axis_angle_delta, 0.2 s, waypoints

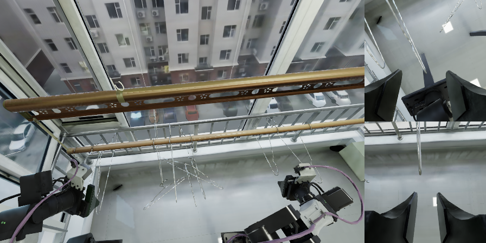R 197 -496 100, 87 1 -50, 1 -100 -1, 29. L 154 288 198, 53 -29 -79, -42 -91 5, 67. Camera -41 -64 859, 63 -1 -78, -5 -100 -3

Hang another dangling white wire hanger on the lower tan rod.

right position: -1.9 1.0 0.7; rotation: 0.26 -0.45 0.86 3.4; gripper: 3.0
left position: 2.8 -4.6 0.5; rotation: -0.35 -0.64 -0.68 7.4; gripper: 6.8
